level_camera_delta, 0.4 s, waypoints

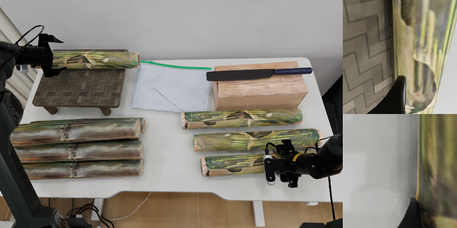R 310 809 243, -10 94 32, -5 -33 94, 62. L -447 654 613, 24 72 65, 2 -68 74, 83. Camera 855, -5 88 48, 100 6 0

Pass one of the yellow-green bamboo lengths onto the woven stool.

R399391558502515497483 L618413401482520503500
